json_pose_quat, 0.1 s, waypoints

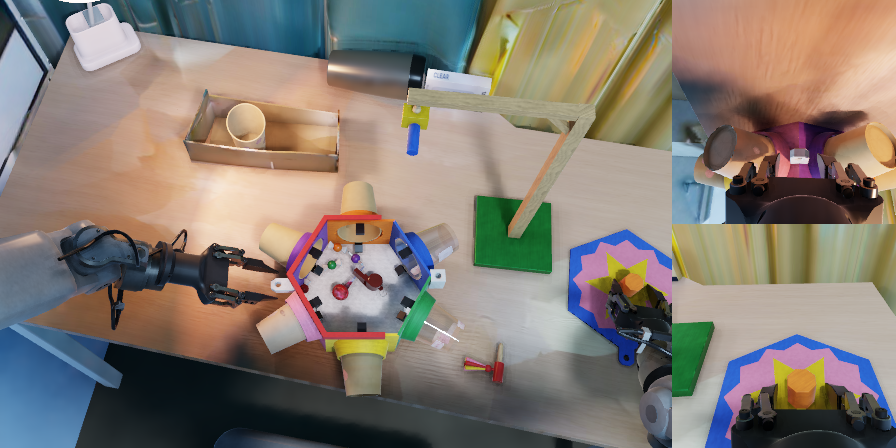R 568 -429 23, 78 0 -62, 0 -100 1, 55. L 452 153 59, 16 -85 -51, 98 18 0, 44. Camera 120 -13 1089, 40 7 -91, 18 -98 0
{"right": {"position": [0.568, -0.429, 0.023], "rotation": [0.004, 0.900, 0.002, 0.436], "gripper": 0.055}, "left": {"position": [0.452, 0.153, 0.059], "rotation": [0.383, 0.557, 0.666, -0.316], "gripper": 0.044}}

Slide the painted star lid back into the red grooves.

{"right": {"position": [0.569, -0.428, 0.022], "rotation": [0.001, 0.898, 0.000, 0.440], "gripper": 0.014}, "left": {"position": [0.455, 0.146, 0.051], "rotation": [0.382, 0.557, 0.665, -0.318], "gripper": 0.000}}
